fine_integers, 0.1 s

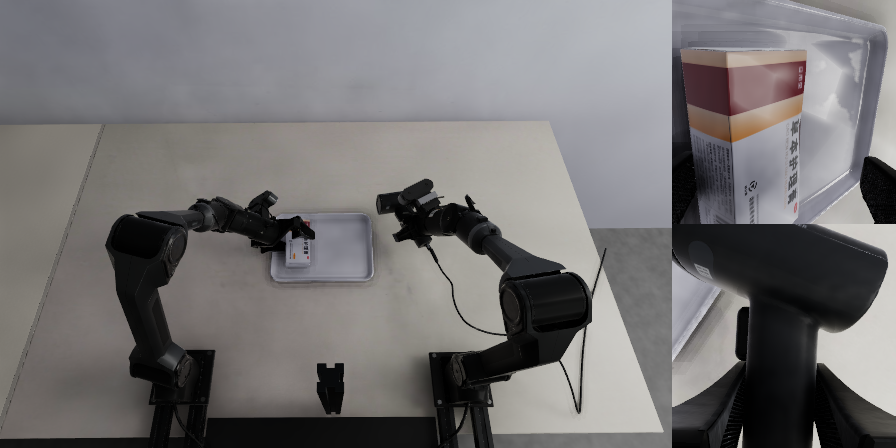R 345 -212 98, 43 26 -86, 50 -87 -1, 36. L 319 72 50, 8 -69 -72, 1 -72 69, 94. Camera -116 -29 956, 47 0 -88, 0 -100 0
34464,-21153,9799,-28017,-7445,-7554,3611,31895,7235,4984,23748,499,854,9447

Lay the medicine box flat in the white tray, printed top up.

34389,-20939,9768,-28014,-7447,-7560,2536,31693,9280,7180,23763,439,820,9518
